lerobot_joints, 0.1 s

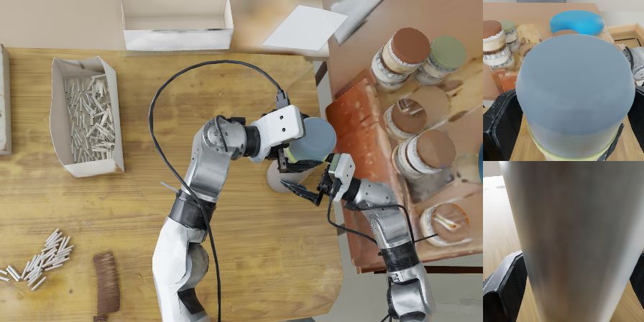R joints -45 -33 19 19 39 12 47, 388 -37 79, 45 89 -12, 89 -45 -2, 70. L joints -94 33 -42 47 -47 26 -69, 388 -39 205, 10 -96 -26, -100 -10 -1, 71. Camera 130 191 876, 31 -15 -94, -5 -99 14
{"right_j1.pos": -44.6, "right_j2.pos": -33.4, "right_j3.pos": 18.6, "right_j4.pos": 19.1, "right_j5.pos": 39.0, "right_j6.pos": 11.8, "right_j7.pos": 47.3, "right_grip.pos": 85, "left_j1.pos": -93.8, "left_j2.pos": 32.6, "left_j3.pos": -42.1, "left_j4.pos": 47.4, "left_j5.pos": -47.4, "left_j6.pos": 26.5, "left_j7.pos": -69.0, "left_grip.pos": 86}

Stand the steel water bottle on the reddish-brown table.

{"right_j1.pos": -54.4, "right_j2.pos": -30.2, "right_j3.pos": 20.3, "right_j4.pos": 40.5, "right_j5.pos": 37.2, "right_j6.pos": 1.7, "right_j7.pos": 67.6, "right_grip.pos": 36, "left_j1.pos": -93.6, "left_j2.pos": 32.5, "left_j3.pos": -42.7, "left_j4.pos": 47.4, "left_j5.pos": -47.4, "left_j6.pos": 26.9, "left_j7.pos": -71.1, "left_grip.pos": 37}
